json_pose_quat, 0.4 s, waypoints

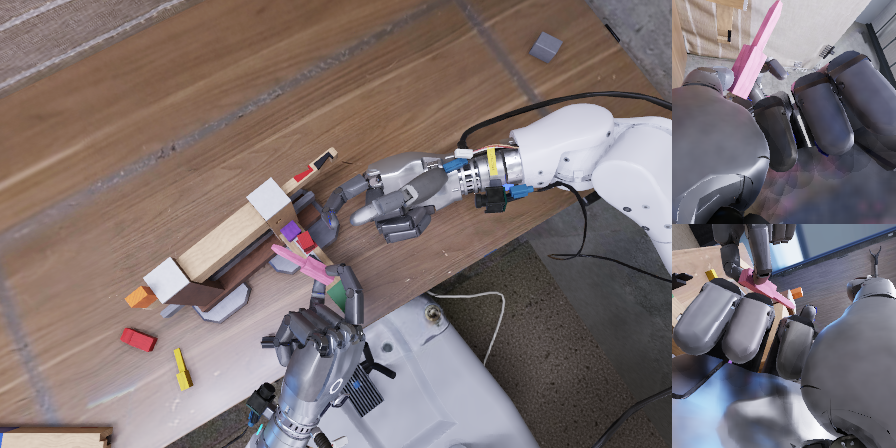R 468 -63 291, -12 90 41, -36 -42 83, 36, tips -24 -141 237, -20 -181 236, -4 -138 138, 19 -142 130, 32 -145 124. L 437 -16 216, 92 -33 -20, -2 -57 82, 14, tips -44 154 225, -43 175 226, -18 138 131, 4 142 127, 22 144 123. Camera 386 2 768, 18 -11 -98, -54 -84 0
{"right": {"position": [0.468, -0.063, 0.291], "rotation": [0.124, -0.149, 0.522, 0.831], "gripper": 0.036, "thumb": [-0.024, -0.141, 0.237], "index": [-0.020, -0.181, 0.236], "middle": [-0.004, -0.138, 0.138], "ring": [0.019, -0.142, 0.130], "little": [0.032, -0.145, 0.124]}, "left": {"position": [0.437, -0.016, 0.216], "rotation": [0.392, 0.733, 0.251, 0.496], "gripper": 0.014, "thumb": [-0.044, 0.154, 0.225], "index": [-0.043, 0.175, 0.226], "middle": [-0.018, 0.138, 0.131], "ring": [0.004, 0.142, 0.127], "little": [0.022, 0.144, 0.123]}}

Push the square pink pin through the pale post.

{"right": {"position": [0.544, -0.108, 0.314], "rotation": [0.205, -0.190, 0.539, 0.794], "gripper": 0.038}, "left": {"position": [0.448, -0.082, 0.222], "rotation": [0.337, 0.847, 0.256, 0.321], "gripper": 0.000, "little": [0.022, 0.145, 0.123]}}
